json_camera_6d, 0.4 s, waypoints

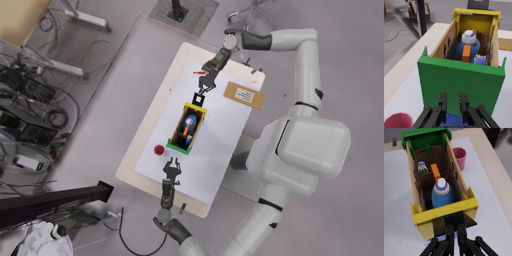R 45 -175 999, -49 77 41, -81 -58 11, 5. L -89 157 1020, 13 -92 36, 99 13 -2, 16. Camera 1240, 0 -19 -98
{"right": {"position": [0.045, -0.175, 0.999], "rotation": [-0.324, 0.272, -0.906, -0.806, -0.580, 0.114], "gripper": 0.005}, "left": {"position": [-0.089, 0.157, 1.020], "rotation": [0.029, -0.357, -0.934, 0.991, 0.133, -0.020], "gripper": 0.016}}

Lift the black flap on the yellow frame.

{"right": {"position": [0.041, -0.168, 0.992], "rotation": [-0.331, 0.293, -0.897, -0.807, -0.580, 0.108], "gripper": 0.004}, "left": {"position": [-0.089, 0.157, 1.020], "rotation": [0.027, -0.358, -0.933, 0.991, 0.133, -0.022], "gripper": 0.016}}
